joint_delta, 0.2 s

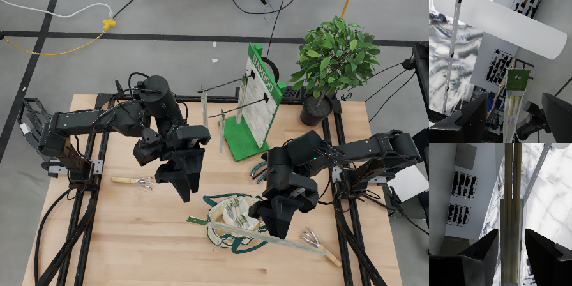R joints 9 89 71 54 -70 -72, -217 -123 450, -97 12 20, 16 -32 94, 21. L joints 2 98 108 -3 73 60, -152 48 505, -95 -32 4, -16 36 -92, 44. Camera -292 1 1032, 42 1 -91, 3 -100 0

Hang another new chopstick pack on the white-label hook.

R500500500500499500488 L500499498501498498501
